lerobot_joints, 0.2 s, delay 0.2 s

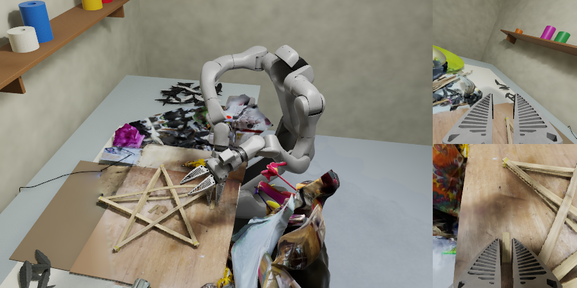R joints 21 0 -112 -86 124 -32 -33, 455 243 24, 27 38 -88, 82 -57 0, 23. L joints 72 1 -23 -141 -47 54 32, 617 411 291, 95 26 -17, 31 -85 41, 43. Camera 887 1488 1247, -28 -78 -56, -94 34 0
{"right_j1.pos": 20.8, "right_j2.pos": -0.2, "right_j3.pos": -112.1, "right_j4.pos": -85.7, "right_j5.pos": 124.3, "right_j6.pos": -32.3, "right_j7.pos": -33.4, "right_grip.pos": 19, "left_j1.pos": 72.0, "left_j2.pos": 1.5, "left_j3.pos": -23.4, "left_j4.pos": -141.2, "left_j5.pos": -47.0, "left_j6.pos": 54.2, "left_j7.pos": 31.5, "left_grip.pos": 36}

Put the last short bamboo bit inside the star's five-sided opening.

{"right_j1.pos": 20.4, "right_j2.pos": 0.0, "right_j3.pos": -112.6, "right_j4.pos": -85.4, "right_j5.pos": 123.6, "right_j6.pos": -31.9, "right_j7.pos": -33.2, "right_grip.pos": 21, "left_j1.pos": 72.0, "left_j2.pos": 1.5, "left_j3.pos": -23.4, "left_j4.pos": -141.2, "left_j5.pos": -47.0, "left_j6.pos": 54.2, "left_j7.pos": 31.5, "left_grip.pos": 37}
